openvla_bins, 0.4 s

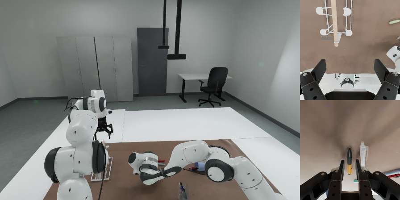R 54 578 1161, 48 65 58, -56 -29 78, 26. L -324 271 1072, 5 97 22, 99 -7 11, 88. Camera 976, 0 -93 -36

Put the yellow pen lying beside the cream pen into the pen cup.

129 131 129 128 128 128 76 128 128 128 128 128 128 254
